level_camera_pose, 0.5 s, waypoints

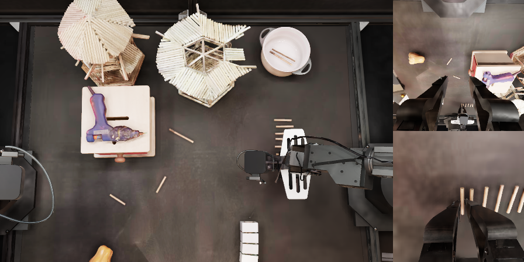R 224 856 51, 2 100 0, -1 0 100, 5. L -319 624 11, 26 97 1, -3 -1 100, 32. Camera 871, 1 99 16, 100 -1 0
R556714263502600500499500600005 L420656253526597501497499600032

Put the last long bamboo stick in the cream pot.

R556714263502600500499500600007
